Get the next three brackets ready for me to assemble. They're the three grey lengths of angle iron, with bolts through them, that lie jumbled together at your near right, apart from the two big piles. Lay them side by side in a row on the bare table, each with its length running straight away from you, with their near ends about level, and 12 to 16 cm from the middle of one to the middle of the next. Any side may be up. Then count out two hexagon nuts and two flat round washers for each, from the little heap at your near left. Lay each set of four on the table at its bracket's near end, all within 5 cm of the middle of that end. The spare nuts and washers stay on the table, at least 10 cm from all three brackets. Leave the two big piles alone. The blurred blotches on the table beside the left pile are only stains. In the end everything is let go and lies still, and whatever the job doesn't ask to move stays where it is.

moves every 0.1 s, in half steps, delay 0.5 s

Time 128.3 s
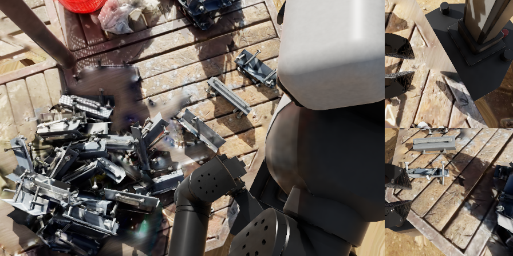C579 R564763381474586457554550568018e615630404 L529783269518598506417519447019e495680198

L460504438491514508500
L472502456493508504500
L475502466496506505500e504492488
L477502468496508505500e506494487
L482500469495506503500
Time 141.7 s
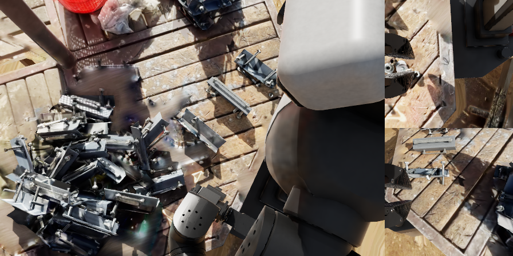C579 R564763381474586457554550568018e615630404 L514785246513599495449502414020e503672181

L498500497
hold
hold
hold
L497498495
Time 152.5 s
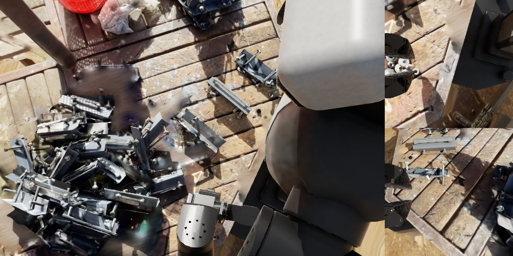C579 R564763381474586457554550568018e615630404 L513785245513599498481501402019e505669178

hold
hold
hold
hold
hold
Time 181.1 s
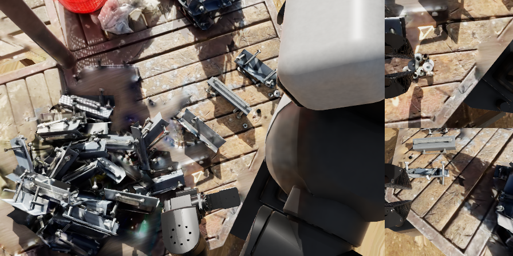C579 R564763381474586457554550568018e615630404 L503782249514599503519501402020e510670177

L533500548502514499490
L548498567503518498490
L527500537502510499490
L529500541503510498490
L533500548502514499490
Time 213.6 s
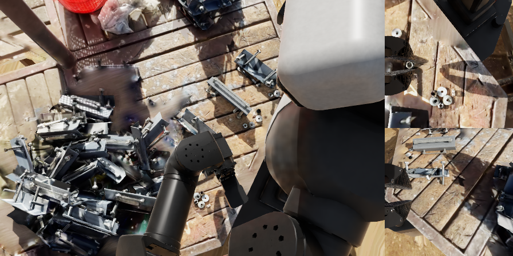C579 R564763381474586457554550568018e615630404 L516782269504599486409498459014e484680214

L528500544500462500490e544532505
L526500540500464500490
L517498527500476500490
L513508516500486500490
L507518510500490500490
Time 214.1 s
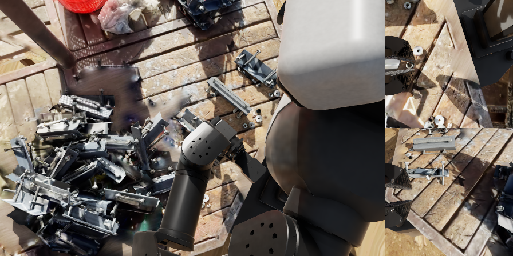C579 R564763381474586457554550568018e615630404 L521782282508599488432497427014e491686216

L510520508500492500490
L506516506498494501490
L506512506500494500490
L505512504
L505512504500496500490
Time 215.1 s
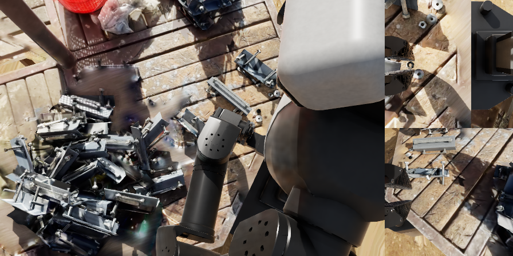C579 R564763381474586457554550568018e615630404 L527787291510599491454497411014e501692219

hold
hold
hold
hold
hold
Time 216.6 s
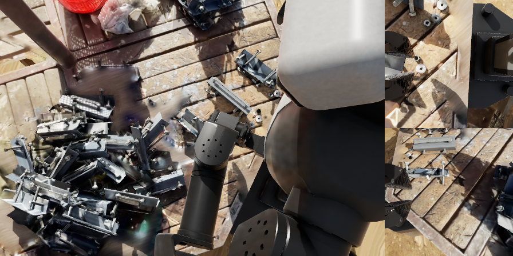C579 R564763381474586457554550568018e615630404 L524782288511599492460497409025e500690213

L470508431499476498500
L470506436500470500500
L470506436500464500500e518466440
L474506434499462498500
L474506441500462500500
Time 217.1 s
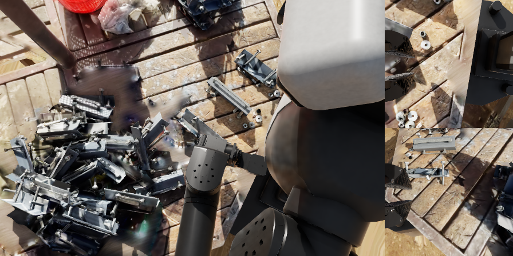C579 R564763381474586457554550568018e615630404 L519782277511599494469498405026e499685201

L486504464500478500500
L491504468500482500500
L489502472500478500500
L486504464498478501500
L492502481500488500500
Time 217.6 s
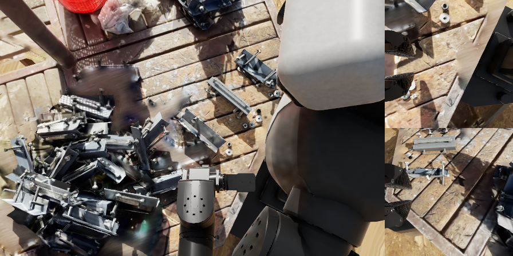C579 R564763381474586457554550568018e615630404 L510784260514599499501499400026e501676186

L495502482500490500500
L492502484500488500500
L494502480500488500500
L495500484500490500500
L496500483500490500500
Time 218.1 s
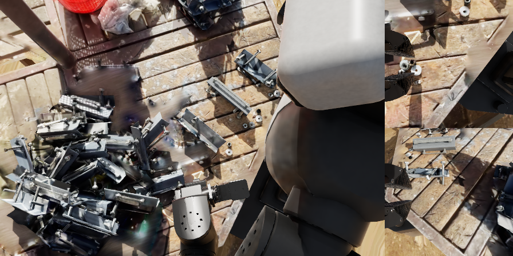C579 R564763381474586457554550568018e615630404 L507784252513599502519500402026e503670180

L494502487500492500500
L496502486500492500500
L495502489500492500500
L499500491
hold
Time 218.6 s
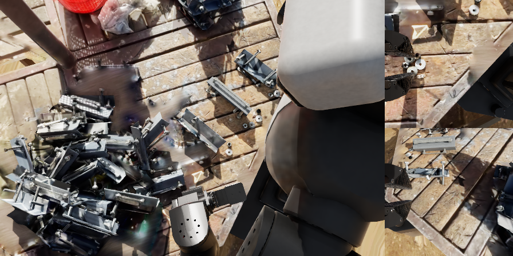C579 R564763381474586457554550568018e615630404 L506785249513599504528500404026e503668178

hold
hold
hold
hold
hold
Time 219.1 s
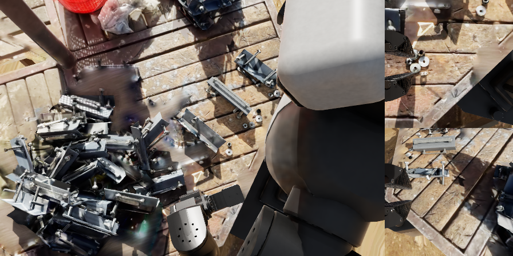C579 R564763381474586457554550568018e615630404 L505785247513599505533500406026e504666177

hold
L502504496
L503508493
L505510490
L506510491
L506512494
L504510495
L503512498
L504514499
L503512501
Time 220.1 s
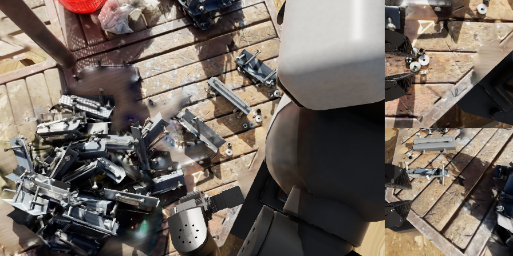C579 R564763381474586457554550568018e615630404 L505786246513599505534501406026e504666177

L503510501
L501510502
L501508502500502500474
L502504499500502500474
L502500499500500500481
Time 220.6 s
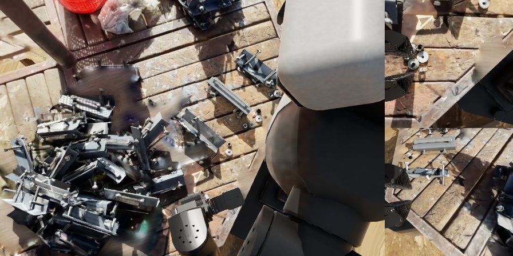C579 R564763381474586457554550568018e615630404 L505789245513599505534500406026e504667177

L502498499499500498481
L502500499499500498481
hold
hold
hold
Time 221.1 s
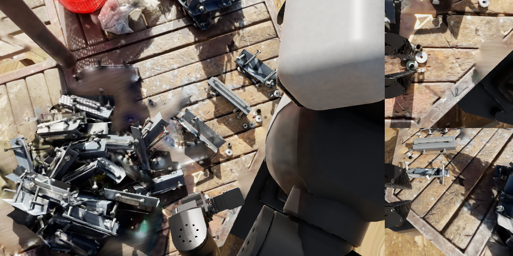C579 R564763381474586457554550568018e615630404 L505790245513599505534501406020e505668177

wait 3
L501478502500502500490
L502456503
L511460528503516501490
L523474550504532499490
L529488567506538498490
L527496568506536498490
L526500566506536498490
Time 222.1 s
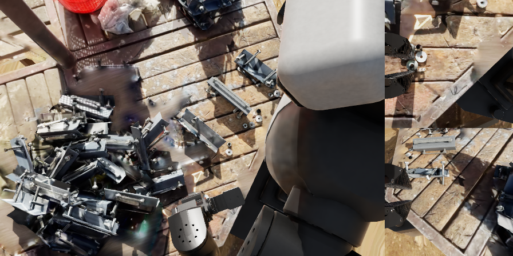C579 R564763381474586457554550568018e615630404 L506787245514599504533500406020e504668178

L525500565506536498490
L525500565506536498490
L526498566506538498490
L524498563506536498490
L520500556504530499490e498534549
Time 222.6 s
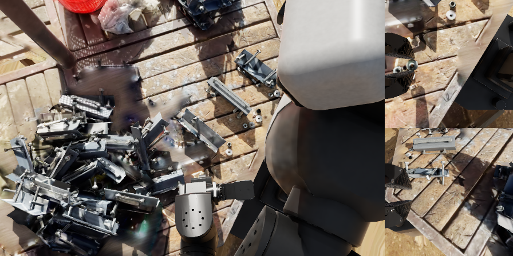C579 R564763381474586457554550568018e615630404 L512783258516599503505503400020e502672182

L514500541502522499490e502526539
L512510530502514499490
L506518520503508501490
L509520513502506499490
L508516509502506499490
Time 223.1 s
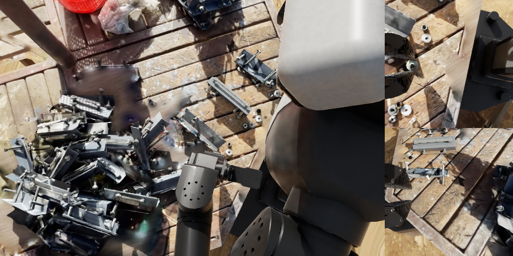C579 R564763381474586457554550568018e615630404 L518782272518598503476507403020e500680193

L504512509
L504510507500504500490
L505510508
L505510508500504500490
L504510507502504499490
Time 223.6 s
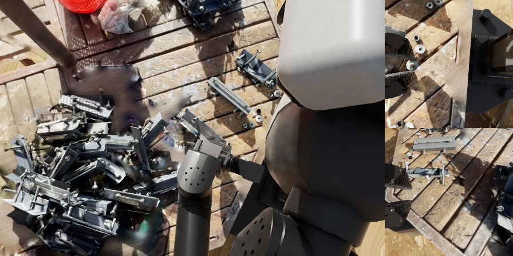C579 R564763381474586457554550568018e615630404 L521785278519598502463509407020e500685200

L503508505
L501504502500502500514
L501500502500502500507
L501500502500500500505
hold
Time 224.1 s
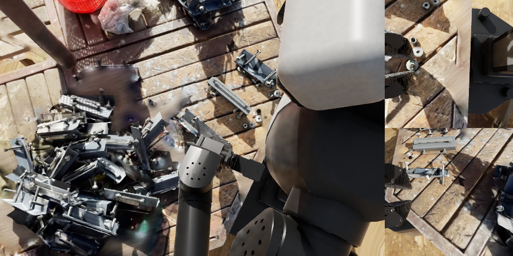C579 R564763381474586457554550568018e615630404 L522788280519598501460509409020e500687204

hold
hold
hold
hold
hold
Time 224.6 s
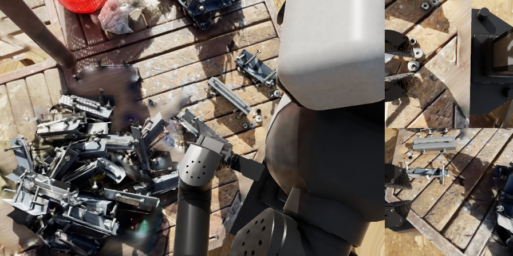C579 R564763381474586457554550568018e615630404 L522789281519598502459510409027e500687204

hold
L489470490500508500493
L478440481499516503493
L464456473501526504494
L464484466501532504500
L464502459499534506500
L466506458499536506500
L466506458499536506500
L464504456499534506500
L467504457498534504500
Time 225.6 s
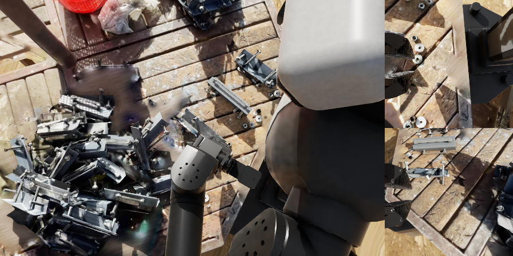C579 R564763381474586457554550568018e615630404 L520781276519598498446509416020e496683202

L467504457498534504500
L467504460499536503500
L466504458498536504500
L476502475499520503500
L483500478499516503500e500496493
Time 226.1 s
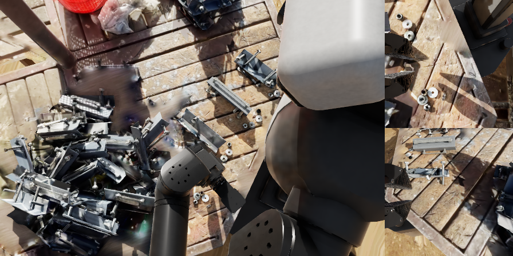C579 R564763381474586457554550568018e615630404 L513783267514599493424506435020e490679202

L482502476499522503500e500496493
L483502478499520503500
L490498488501512502500
L490498488500510500500
L490500488500512500500
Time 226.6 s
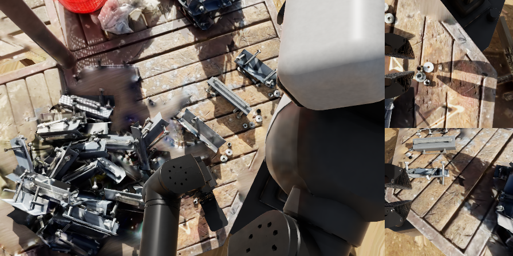C579 R564763381474586457554550568018e615630404 L506784257508599488409503459020e486676202

L487500487499510503500
L492500488498510501500
L492500488500510500500
L490500492501508502500
L491498489500508500500
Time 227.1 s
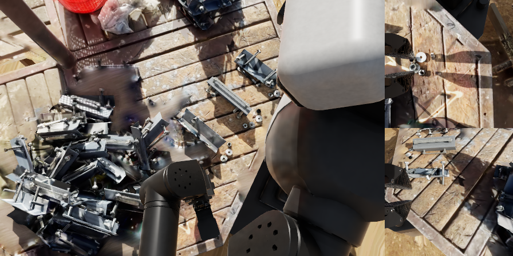C579 R564763381474586457554550568018e615630404 L503785252505599487404501474020e486675201

L496498493500506500500
L493498497
hold
hold
hold
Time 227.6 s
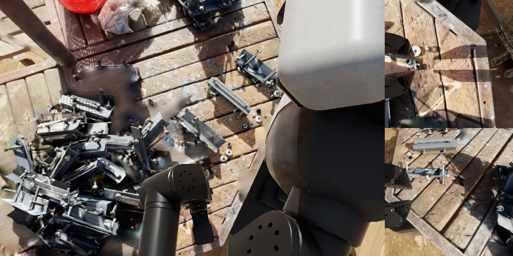C579 R564763381474586457554550568018e615630404 L501785249502599486402500481020e485673201

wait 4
L501504497
L502506492
L502508489
L503510491
L504512495
L505512497
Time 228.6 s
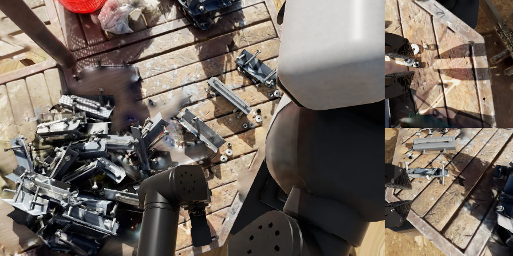C579 R564763381474586457554550568018e615630404 L500785248502599486401500483020e485673200

L506512498
L504512499
L504510499
L504510499
L504512499
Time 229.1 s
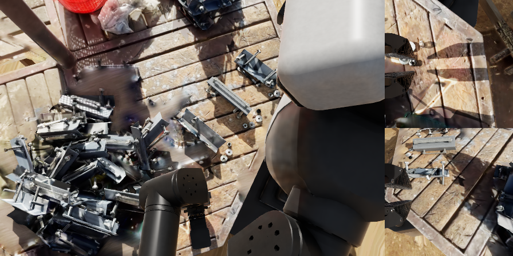C579 R564763381474586457554550568018e615630404 L500787247502599486401499484020e485673200

L504508499499500498481
L506504501499500498481
L504502502500500500488
L503502501500500500490
L503502501500500500490
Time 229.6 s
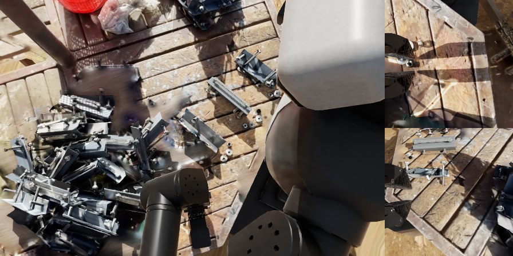C579 R564763381474586457554550568018e615630404 L500789247502599486401499484020e485673200

L503502501500500500490
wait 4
L503480501
L504460502
L516462525502494499490
L530474550503490498490
L535486551505492497490
L533494550503492498490
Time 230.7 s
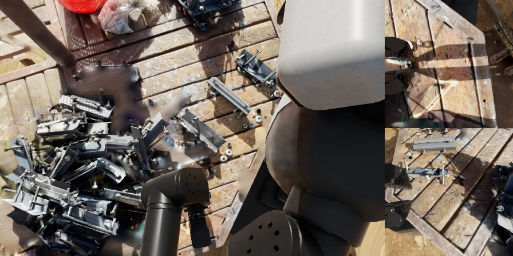C579 R564763381474586457554550568018e615630404 L500790247502599486401500484012e485674201

L533498558502490496490
L537498564502490496490
L528498565502490496490
L525498565502492496490
L515498560502492499490
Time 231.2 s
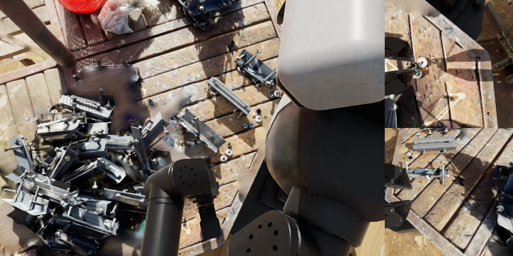C579 R564763381474586457554550568018e615630404 L507783254504599487402502479012e486676203

L511498546502494499490
L506510532
L504518524502496499490
L505518518
L505514511
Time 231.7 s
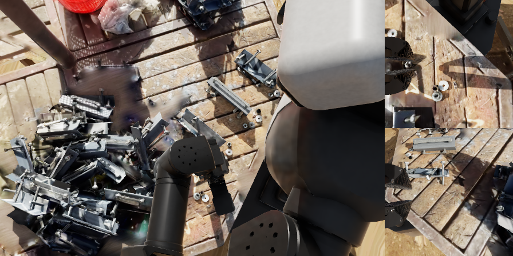C579 R564763381474586457554550568018e615630404 L515782269509599489404505471012e488682212

L507512510
L507512507
L507510507500498500490
L504510507
L504510507
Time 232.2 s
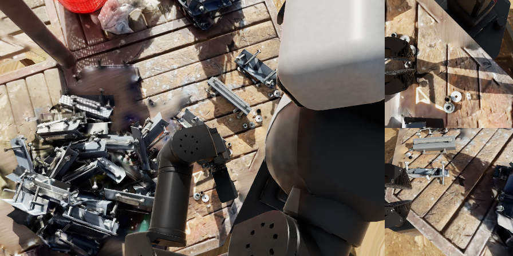C579 R564763381474586457554550568018e615630404 L516785276510599490406506468012e489685217

L504508507502498499490
L505504504501498497514
L502502499499500498508
L500500500500500500506
hold
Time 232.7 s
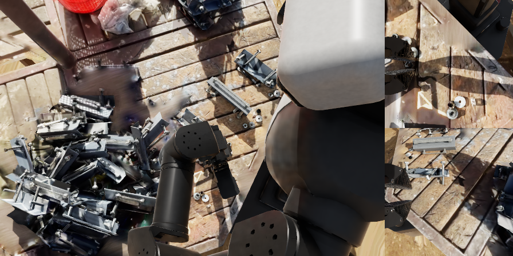C579 R564763381474586457554550568018e615630404 L517788278510599491406506467012e490686220

hold
hold
hold
hold
hold
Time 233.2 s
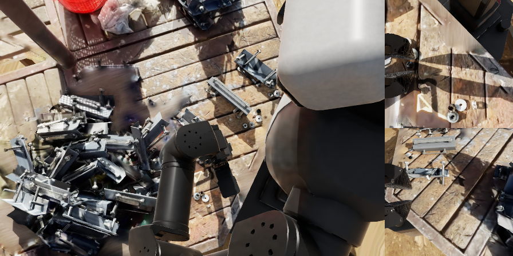C579 R564763381474586457554550568018e615630404 L518788278511599491406507466019e490686220

hold
L491460497
L483420492
L461428477501500504500
L453454461499500506500
L457470452
L457470452498502504500
L456470450498502504500
L458474453499500506500
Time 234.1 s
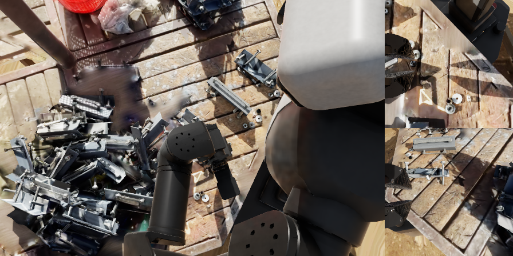C579 R564763381474586457554550568018e615630404 L516779277511599491406507466019e488684216

L473484472
L480486477498500501500
L480486480
L477486479499500503500
L482488483
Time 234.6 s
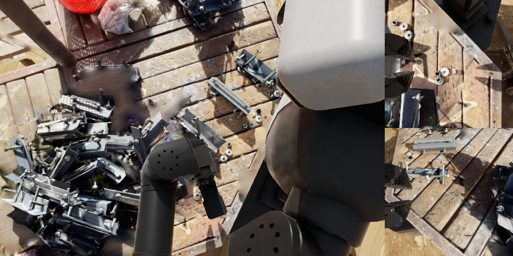C579 R564763381474586457554550568018e615630404 L506771265507599489406503467019e484676206

L486492485
L488494489
L489494490499500503500
L490494492
L490494492
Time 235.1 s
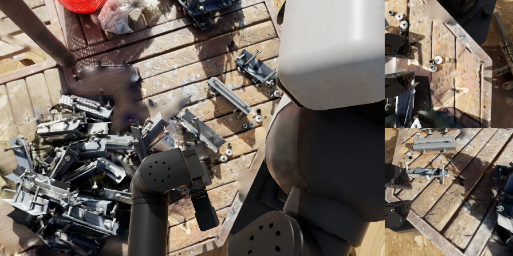C579 R564763381474586457554550568018e615630404 L501768259506599488406502467019e483672201

L490494492
L492494495
L494496499
hold
hold
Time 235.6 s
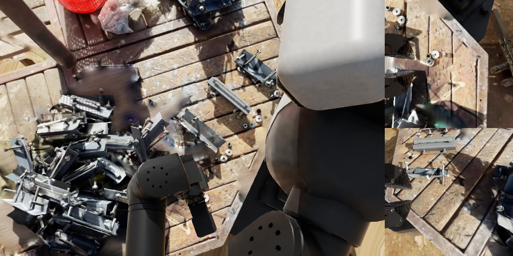C579 R564763381474586457554550568018e615630404 L498766255505599487406500467019e483669198

hold
hold
hold
hold
hold
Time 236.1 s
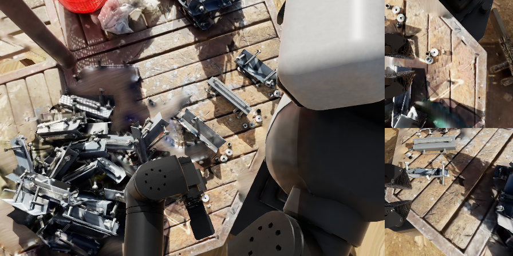C579 R564763381474586457554550568018e615630404 L497766254505599487406500467019e483668197

hold
hold
hold
hold
hold
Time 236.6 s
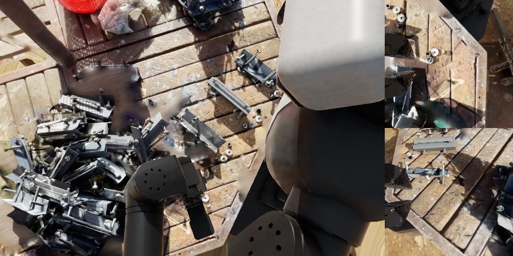C579 R564763381474586457554550568018e615630404 L497766255505599487406500467019e482668198

hold
